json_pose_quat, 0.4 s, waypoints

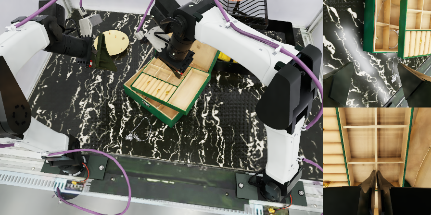R 297 8 143, 19 21 -96, 89 -45 8, 3. L 302 243 142, 38 -66 -64, -42 -74 52, 76. Camera -121 8 679, 47 6 -88, 12 -99 0
{"right": {"position": [0.297, 0.008, 0.143], "rotation": [0.039, -0.840, -0.524, -0.137], "gripper": 0.003}, "left": {"position": [0.302, 0.243, 0.142], "rotation": [0.331, 0.896, -0.137, 0.264], "gripper": 0.076}}

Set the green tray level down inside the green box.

{"right": {"position": [0.316, 0.022, 0.133], "rotation": [0.023, -0.862, -0.475, -0.178], "gripper": 0.000}, "left": {"position": [0.304, 0.244, 0.146], "rotation": [0.331, 0.890, -0.151, 0.276]}}
